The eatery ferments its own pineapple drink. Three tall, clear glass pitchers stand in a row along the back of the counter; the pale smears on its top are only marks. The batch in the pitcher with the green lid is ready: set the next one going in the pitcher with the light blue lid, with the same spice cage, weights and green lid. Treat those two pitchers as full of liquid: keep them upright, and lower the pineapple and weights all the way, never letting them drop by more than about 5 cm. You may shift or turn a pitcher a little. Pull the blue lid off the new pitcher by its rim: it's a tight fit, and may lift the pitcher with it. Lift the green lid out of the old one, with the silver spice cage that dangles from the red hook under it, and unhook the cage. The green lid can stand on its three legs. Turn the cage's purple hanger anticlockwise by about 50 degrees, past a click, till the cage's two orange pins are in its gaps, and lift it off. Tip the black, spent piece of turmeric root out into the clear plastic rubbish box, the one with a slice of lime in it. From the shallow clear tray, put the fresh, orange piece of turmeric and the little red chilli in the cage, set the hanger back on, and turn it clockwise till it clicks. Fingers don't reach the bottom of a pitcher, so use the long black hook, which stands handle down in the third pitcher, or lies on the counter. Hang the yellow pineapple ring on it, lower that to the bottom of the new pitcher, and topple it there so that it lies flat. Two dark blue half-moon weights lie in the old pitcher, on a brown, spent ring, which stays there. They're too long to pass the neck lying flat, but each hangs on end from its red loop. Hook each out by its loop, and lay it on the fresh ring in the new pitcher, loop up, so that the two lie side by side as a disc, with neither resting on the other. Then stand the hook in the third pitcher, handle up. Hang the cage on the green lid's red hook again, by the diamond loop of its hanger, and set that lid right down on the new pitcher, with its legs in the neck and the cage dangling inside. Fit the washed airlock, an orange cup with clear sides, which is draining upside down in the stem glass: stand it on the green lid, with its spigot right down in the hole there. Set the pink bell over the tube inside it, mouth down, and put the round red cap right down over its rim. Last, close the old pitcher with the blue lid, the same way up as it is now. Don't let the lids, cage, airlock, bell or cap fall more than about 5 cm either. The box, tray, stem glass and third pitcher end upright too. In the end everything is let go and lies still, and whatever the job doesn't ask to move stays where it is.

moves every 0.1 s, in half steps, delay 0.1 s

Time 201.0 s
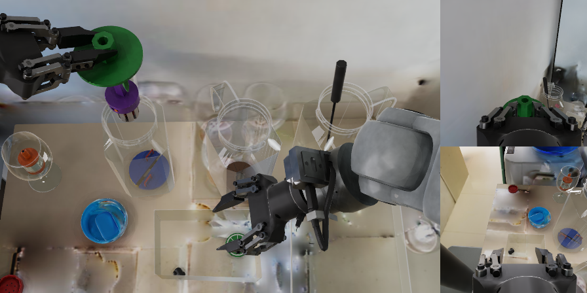C566 R504689295439579493489500599057e589560253 L474630336580543542548498412024e361610236

hold
hold
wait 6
L500522502
L500546502
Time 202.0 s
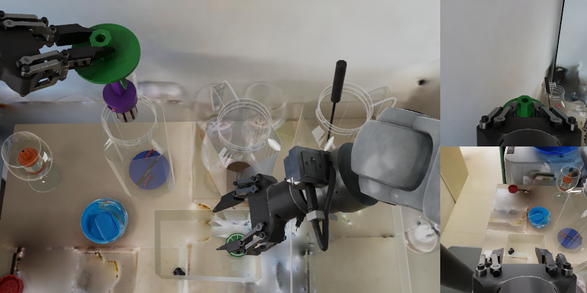C566 R504689295439579493489500599057e589560253 L473631337580542543548499412024e361610236

L500574500
L502582496
L502588496
L505590495
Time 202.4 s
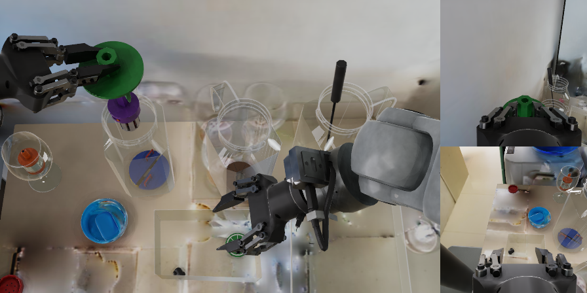C566 R504689295439579493489500599057e589560253 L473643337580542543548499412024e360613236

L503588494e500506502
L503586494e500504504
L502574496
L505564495
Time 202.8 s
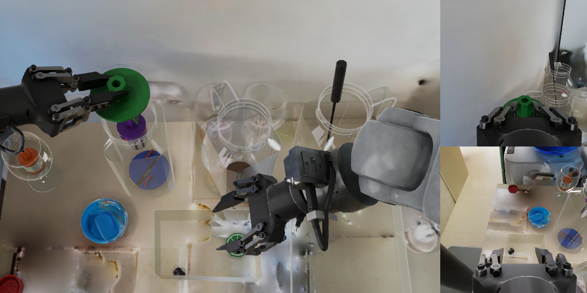C566 R504689295439579493489500599057e589560253 L473660337580542543548499412024e360615236

L505558495
L505558495
L502548496
L502536496
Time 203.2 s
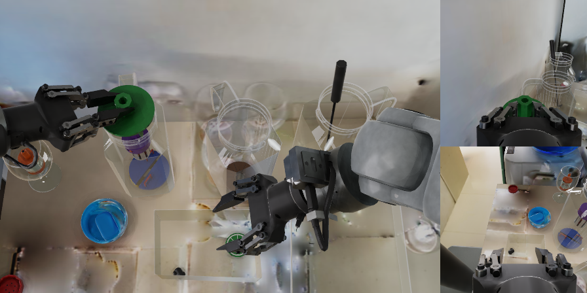C566 R504689295439579493489500599057e589560253 L473671337580542543548499412024e360617238

L502520498500498500522
L502510498500498500522
L502504496500500500518
L502504496498500500505
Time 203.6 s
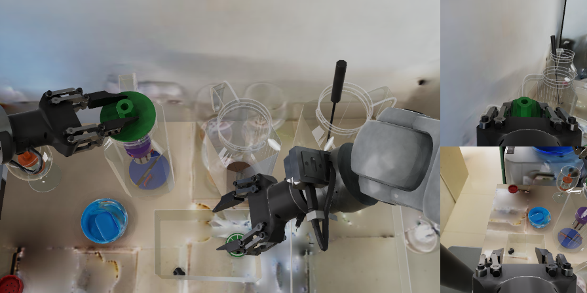C566 R504689295439579493489500599057e589560253 L473673337580542544549499413043e360617239

L502504496
L500506496
L500506496
L502506496
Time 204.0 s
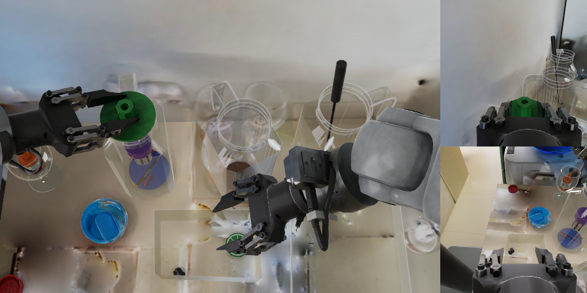C566 R504689295439579493489500599057e589560253 L473674337580542544549498413045e359618237

L502506496
L502506496
L502504496
L502504496
L502504498
L502504498
L502504498
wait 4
L466482480502500504500
L432464460501500506500
L439472470499496528492
L462496481496494554492
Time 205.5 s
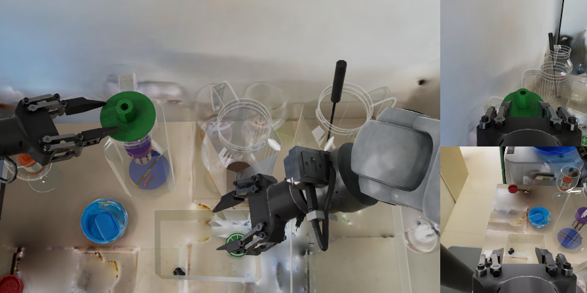C566 R504689295439579493489500599057e589560253 L464672332576548544550500413044e358620231

L454508496491510559490
L429526507483520558494
L392542527475518555492
L380546526471520553494e566376574
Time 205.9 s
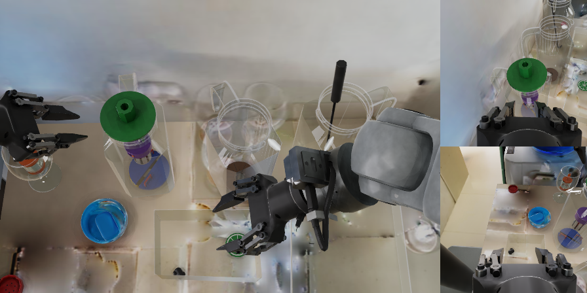C566 R504689295439579493489500599057e589560253 L452677330553579531538510408033e362608238

L372552527469514555495e583372579
L370554525471508559500
L393576517476504551500
L414598512481502544500e588462591
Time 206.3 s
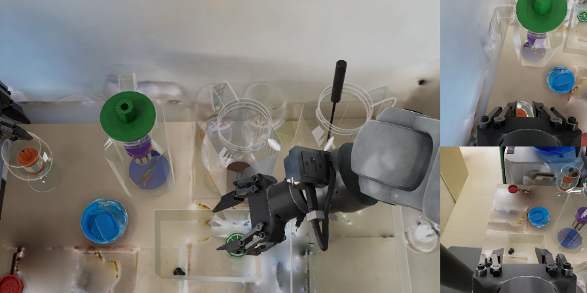C566 R504689295439579493489500599057e589560253 L426691335515599506525502403028e379587256

L454566500487500525500e558476555
L480518500495500509500
L494498503
hold
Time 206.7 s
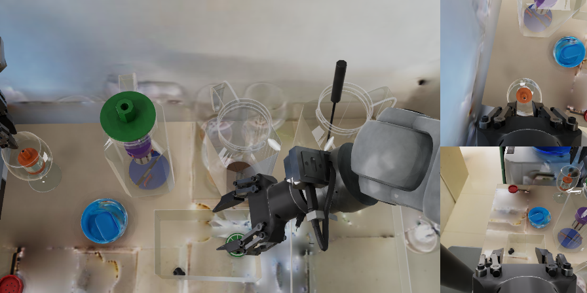C566 R504689295439579493489500599057e589560253 L420699335504600500524499403028e387584264

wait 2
L500536498
L502574496
L505578493
L507560495e523504529
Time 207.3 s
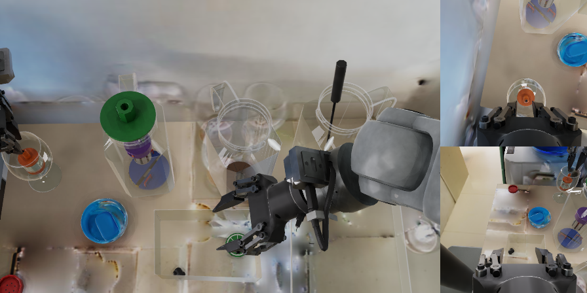C566 R504689295439579493489500599057e589560253 L420710334504600500525499403028e388587268

L506530501500500498472e524490517
L494510499500500502472
L496500502502500500483
L500498502502500500491
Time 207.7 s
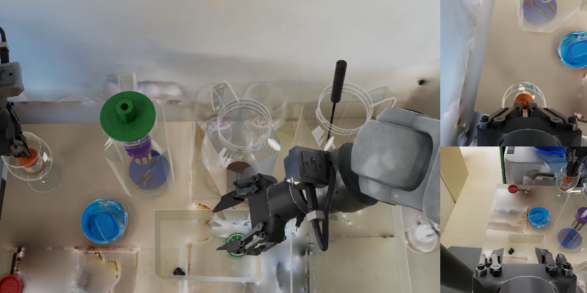C566 R504689295439579493489500599057e589560253 L421714334504600500524499403009e390587270

L500498500500500500491
L500498500500500500491
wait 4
R478488513495496505500 L500482500
R458476527490492513500 L500466500
R447470538492492517500 L500436502
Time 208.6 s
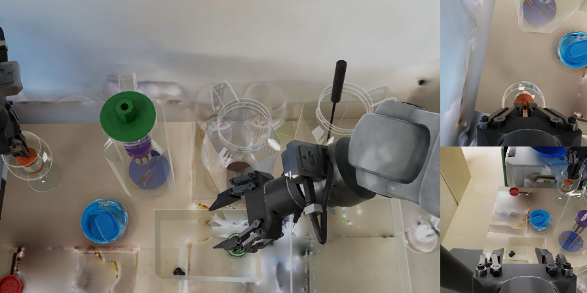C566 R501687296437577490487503599057e589561255 L421712334504600500524499403009e390585269

R450472534492492517500 L498416500e530440471
R450470532492492519500 L500404504e538430468
R450468534494494519500 L498404504
R452464532495496522500 L526406485506500485491
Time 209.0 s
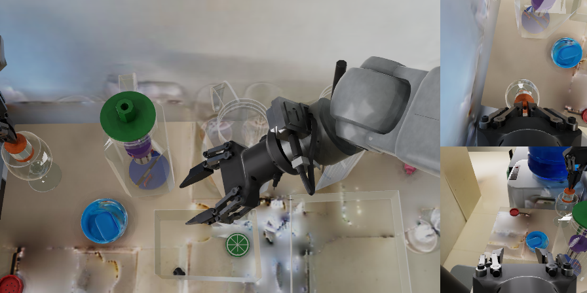C566 R490680304428567481480506598057e588567265 L421693334504600499524498403009e392575261

R452462530495498522500 L558404469510502467491
R454460529497500524500 L580416451511504455491e441494404
R454458529499500524500 L593426445512504449491e437512406
R458456527499502524500e501522522 L592434441511502445491
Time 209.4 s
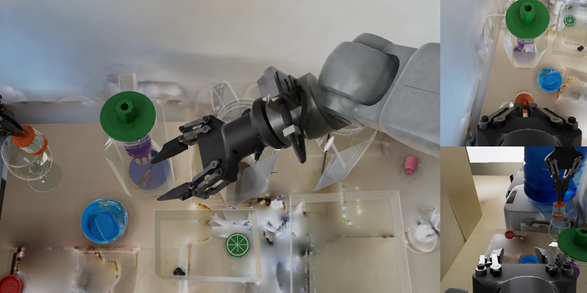C566 R481673309419555480479505598057e589572271 L433677327529595506523499403009e385574247

R459454525501502526500e502520518 L592434439511502441491
R461454521503504527500 L592432439513502439491
R461452521503506527500 L592432437513502439491
R478470515500504516500 L555460460508502465491
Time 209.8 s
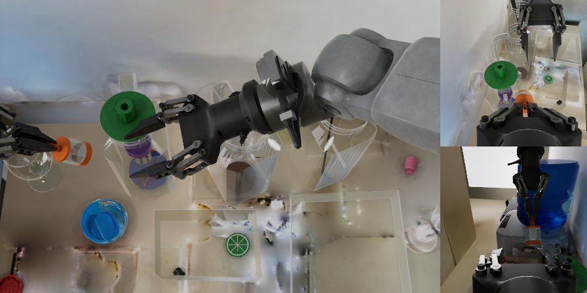C566 R473663314410540482480499598057e590576274 L452663316566574513522498402009e369586229

R493492505 L518490484501502490491
hold
hold
hold
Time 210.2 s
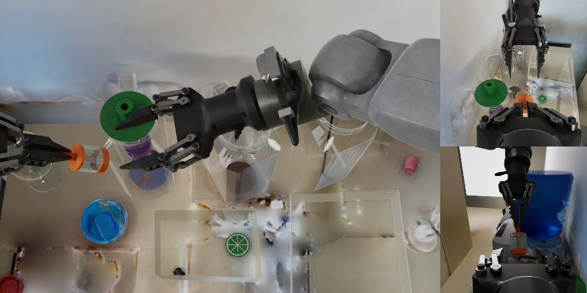C566 R471661316408536483481499598057e589578276 L457660312573567514521498402009e365593224

R467512492504502502500
R433524486506502503500
R431530473
R442526477
R469516488500498500463e488512517
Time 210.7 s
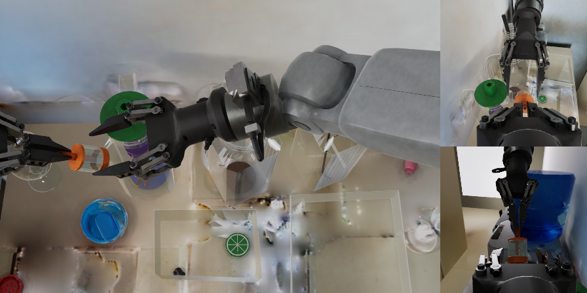C566 R461664314407535485483496598057e585578280 L457660312573567514521498402009e365593224

R489508493500500500463e503510508
R498502500500500500473
R500500498500500500486
R500500498500500500486
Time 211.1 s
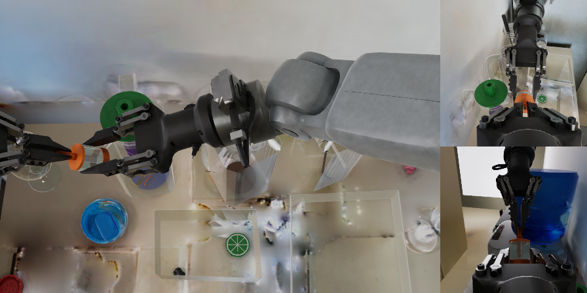C566 R458666313407535485483496598035e583580281 L457660312573567514521498402009e365593224

R500500498500500500486
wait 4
L502500500500500500519
L500500500500500500519
L500500500502500500516
L500500500502500500505
hold
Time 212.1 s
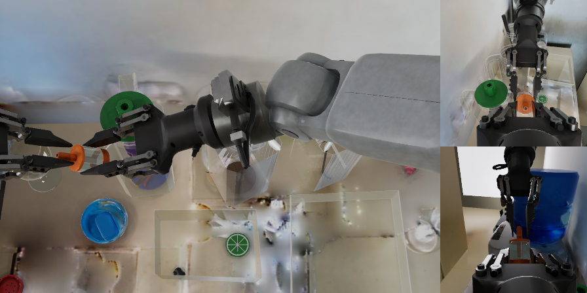C566 R458666313407535485483496598035e584580281 L457660312573566514520499402027e364594223

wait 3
L469484490498496504500
L438468482497492508500
R507492513535490494490 L434516480495476522507
R513484526568478486490e490458469 L444574479492462533507
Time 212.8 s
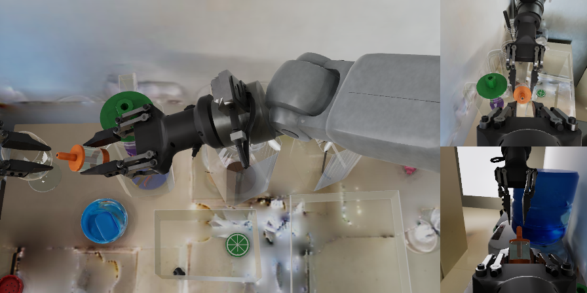C566 R459666313408537485479487597035e583577280 L446659311566573520530499405029e364594218

R514476534581476484490e489450458 L473608477490462529509e517464474
R510470535580476486490 L487612492495464522506e522454501
R511474527579474483490 L497618510503466512507
R513478526579474481490e498460453 L510616521508470503500
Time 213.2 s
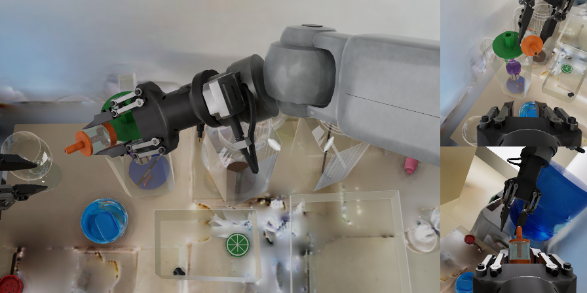C566 R461662320415552495461445574035e581569273 L442678311547582534553504415038e365592214

R511476526579474481490e507470457 L521616527513472493506e488530553
R505470523578472485490 L522612533517472490500e489536559
R506474521579472483490 L509620511520466488507
R506480517577470483490 L504620498526462485505
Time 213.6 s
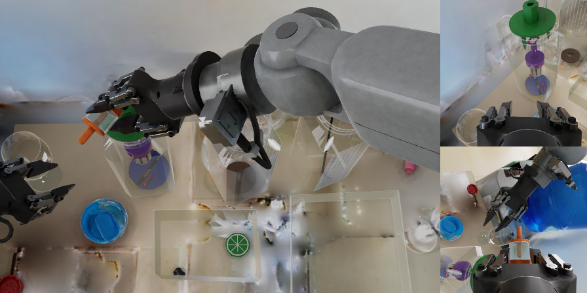C566 R464658326422562513442422524035e580563264 L444700320539574555571513431045e362602222

R504482515577468483490 L489610458526454483507
R506486517575468483490e482474468 L474598432526448481505
R506490515575468481490e475474471 L467576405524446481507
R510498517575470479490 L456562394522444483500
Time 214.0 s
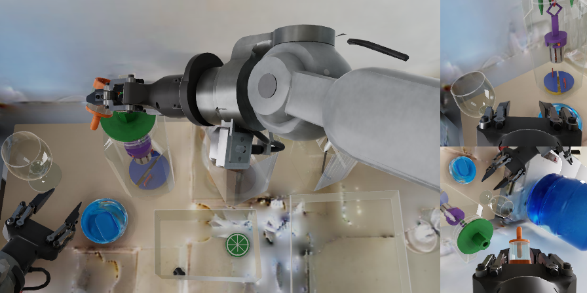C566 R465654331425559531434434465035e579558258 L439718315522552582592518464053e357631215

R510502513573468481490 L453546386520448484505
R510506513571468480490 L447540385516446484500
R512518516571468480490 L441534386516448486500
R512528516571468478490 L441530388518448488500
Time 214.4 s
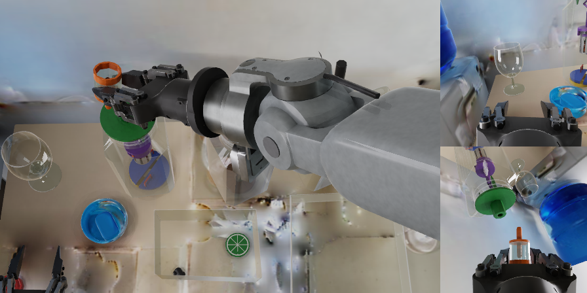C566 R466652336423547544441475423035e574555256 L428723295492535593599509506058e361650197

R511532505538482486490 L440544396515452490500e575562362
R508526499507496493490e527520523 L443558404513454490500e591554360
R504510498e540520517 L459540443504472497500
R498496498 L484518480498492500500
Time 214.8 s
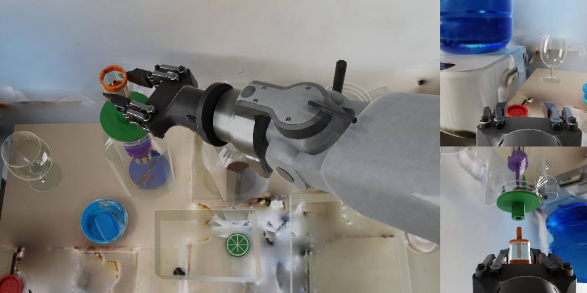C566 R468656337422543547449500414035e570556258 L418730277464526590593498538058e374662173

L494502499
hold
hold
hold
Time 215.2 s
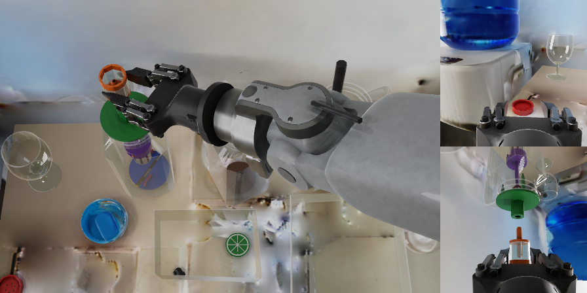C566 R468656337422542546449500414035e573557260 L416731276462526589592498539058e376663171

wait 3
R504512502 L494512513
R506524503 L487522527
R510532503e523524529 L482520534e520520486
R508534501e529528530 L484518532e524520481
R502528500 L483518524
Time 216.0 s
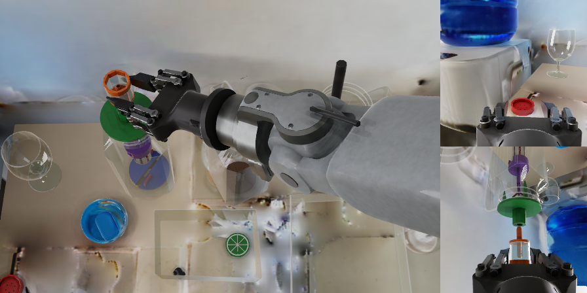C566 R469660337422542547449500414035e574559263 L414735281463526589592498539058e377665171

R500528498 L487514523
R500532498 L489508521
R502536498e518530530 L492508519
R502526500498500500519e521526523 L497504512502500502471e509510495
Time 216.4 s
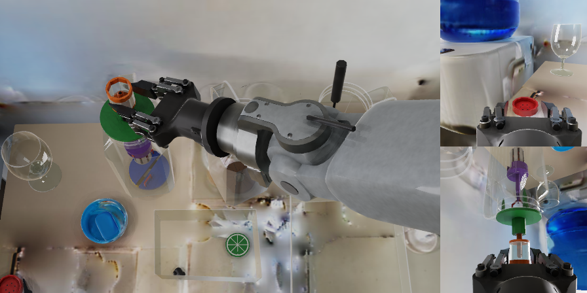C566 R469665337422542546449500414035e576563267 L412738284463526589592498539058e379667171

R500506500498500502519 L499500506502500502471e509506491
R500500500500500500516 L500500500500500500480
R500500502500500500505 L498502500500500500487
L500502500500500500487
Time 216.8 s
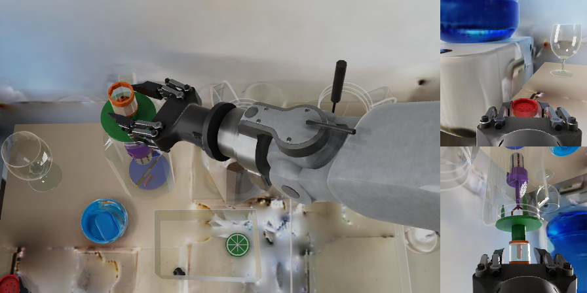C566 R469667337422542546449499414053e578565269 L411738286463525589592498539043e379668171

L500500500500500500487
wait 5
R536488484498500498500 L502472500500500502490
R570474470495498495500 L502442500501500506490
R606488491480496481493 L517412510509508527490
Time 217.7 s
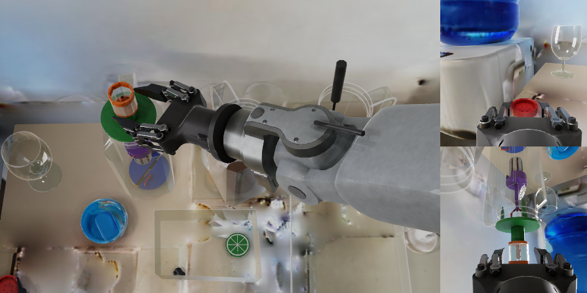C566 R473666335422544544450498413053e580564266 L411735285462525589592500539043e379667170

R621510519470494468493 L528402516515514546490
R631506534464500461490 L533410514516514554490e532514468
R632508522461506457493e444456463 L535416514517514558490e534516466
R627498501465518457491e433452454 L531420514517512560490
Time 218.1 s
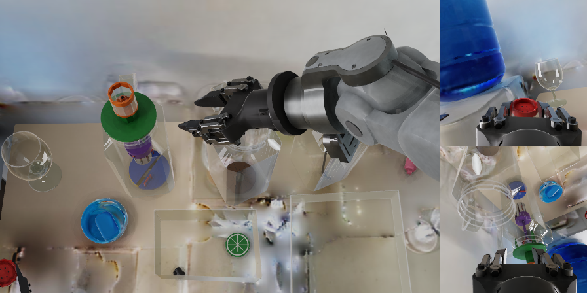C566 R496670333434571526452486413044e584559254 L417716289467503594591529531043e381667168

R627496481467526456494 L530422516519512561490
R621500462470538464492 L538420521521512561490e508512499
R620506458478546469494 L540422523519510563490e506510501
R618530454483554474492 L539420527521506561490
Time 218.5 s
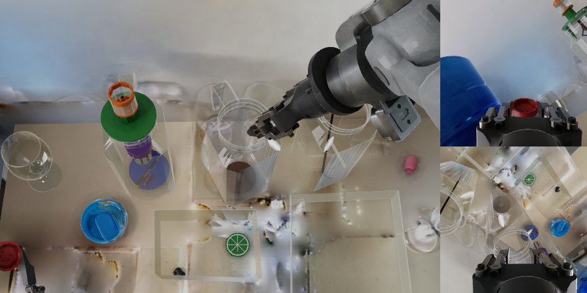C566 R521671328461590516430482431035e572551245 L425699292481477595572563530043e383669167

R614546459490558479494 L547416530523506559490
R611568463494560483493 L552420535523502559490
R609578469500560486495e497498496 L554422539523500557490
R605588478503556488494e524508515 L557424543523498557490
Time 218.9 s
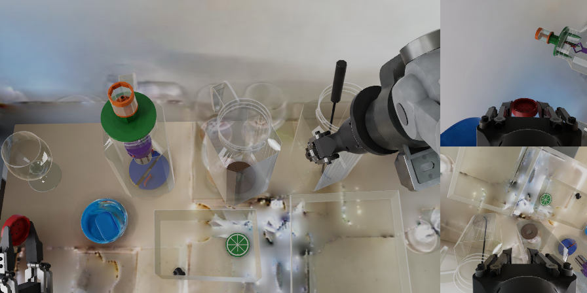C566 R543681322481595524406490467027e565547238 L434683299498458591539583539043e381673172

R595592481507552495500 L559426545523498559490e499534538
R596596489509546495500 L557432547521498561490e495526538
R598598492511542493500e559536566 L549436548521494561490
R597598500513538493500e575550576 L545442546521496561490
